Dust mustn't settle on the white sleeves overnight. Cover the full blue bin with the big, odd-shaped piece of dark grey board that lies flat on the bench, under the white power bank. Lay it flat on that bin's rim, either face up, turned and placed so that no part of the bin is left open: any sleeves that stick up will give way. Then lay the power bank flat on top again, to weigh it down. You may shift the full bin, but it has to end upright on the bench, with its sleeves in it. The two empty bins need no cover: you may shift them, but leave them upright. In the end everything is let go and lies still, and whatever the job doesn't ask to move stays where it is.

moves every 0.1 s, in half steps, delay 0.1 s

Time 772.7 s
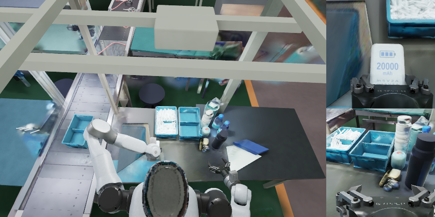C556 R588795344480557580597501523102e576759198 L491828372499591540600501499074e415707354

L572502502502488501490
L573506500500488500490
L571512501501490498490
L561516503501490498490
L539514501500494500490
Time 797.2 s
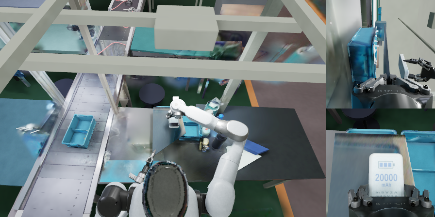C556 R521786419498596528600501502074e597703344 L490806365539501592501400500006e414772224

L509500509
L506500505e492504512
L504500502e489502508
hold
hold
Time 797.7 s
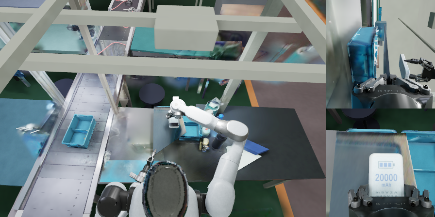C556 R521786419498596528600501502074e596703345 L491806366539501592501400500006e414774227

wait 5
R489516513 L499506520500502500494
R481530526 L499514538
R475546532498502499490 L498522550
R475552537 L498530550497500501494
R476554535 L497532534
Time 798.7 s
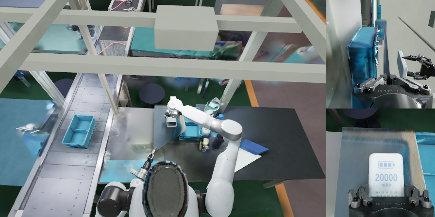C556 R516793425498596528600502501074e590707348 L491810375541501591501400501006e415778232

R480554532500504500490e460550514 L497530516
R486552524e467552508 L498528504
R486548515 L499520502
R491528509 L503510499e491502509
R496524507 L503504499e488500510
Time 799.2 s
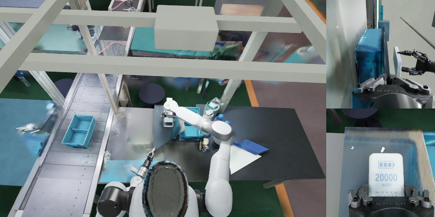C556 R512804430498596528600502500074e582716350 L491815377540502592501400501006e416781236

R498530508
R498532504
R499526502
R499520502
R501518503
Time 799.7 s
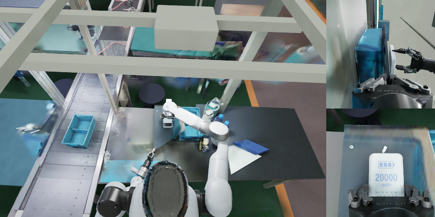C556 R511810432498596528600502500074e579719351 L491815377540502591501400501006e415781237

R501516503
R501514503
R500510500 Le490498506
R500510500 Le489498508
R502512501
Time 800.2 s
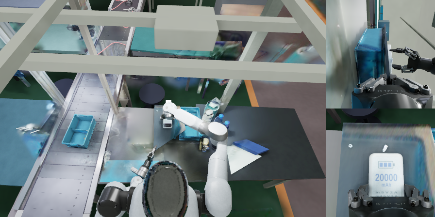C556 R511813432498596528600502500074e578720351 L491815377540501591501400501006e414780237

R502514501
R502510501
R500504500
hold
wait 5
R501502498500500500528 L500500500500500500523
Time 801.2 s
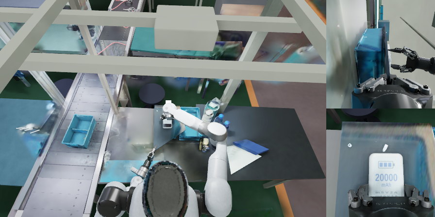C556 R511814432498596529600502500074e578721351 L491815377540502591501400501006e413780238

R501502498500500500528 L500500500500500500523
R501502498500500500525 L500498500500500500518
R501502498500500500509 L500498500500500500505
hold
hold
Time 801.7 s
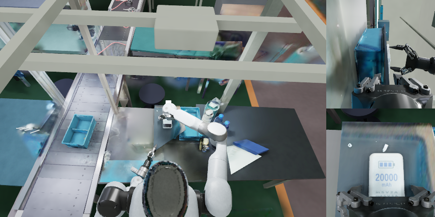C556 R511814432498596529600502500101e579720351 L491815377540501591501400501027e413780237

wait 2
R500480496 L491500482
R502460492 L483500463
R503440490 L475502447
R504434487 L473500442
R508436479 L472496439
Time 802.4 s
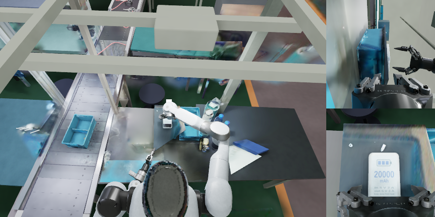C556 R512805429499596528600501499101e583716350 L487815367541502591501400501027e410774231

R512440475 L472494439
R516442472e537482489 L475466450e485454453
R516442472e536480486 L480442459e484448450
R513444469 L483416463
R517442470 L484410461
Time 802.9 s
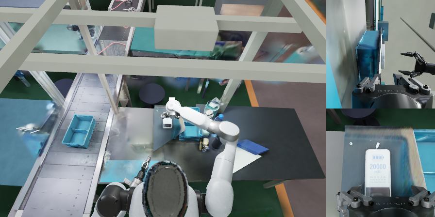C556 R517792422499596528600501499101e591710347 L481806354540502591501400502027e404763221

R516448472 L488422470
R514450476 L493440479
R506470487 L494468490
R501486498e501484498 L497490496
Re497490501 Le508500493
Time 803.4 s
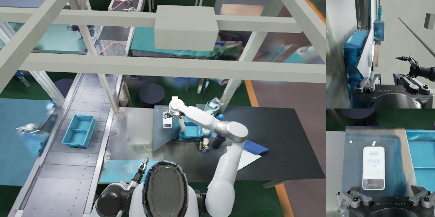C556 R519783417498596529600502500101e597706344 L479794349540501591501400501027e399753215

hold
hold
hold
hold
hold
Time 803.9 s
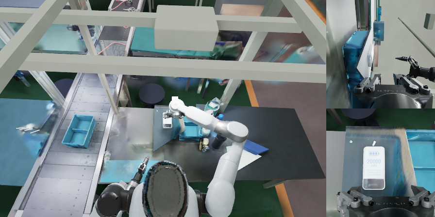C556 R519783417499596529600502500101e597705344 L479794349540501591501400501027e400753215

hold
hold
hold
hold
hold
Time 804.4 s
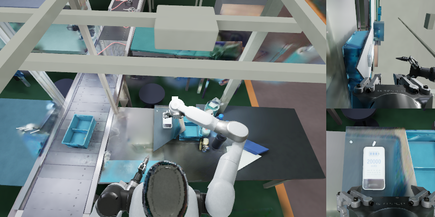C556 R519783417498596529600502500101e597705344 L479794349540501591501400501027e400753214

hold
hold
hold
hold
hold
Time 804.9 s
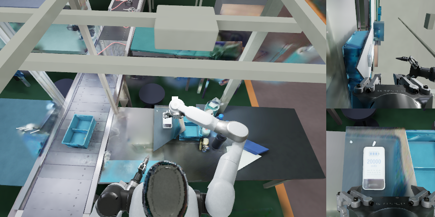C556 R519783417498596529600502500101e597705344 L479794349540501591501400501027e400753214

done
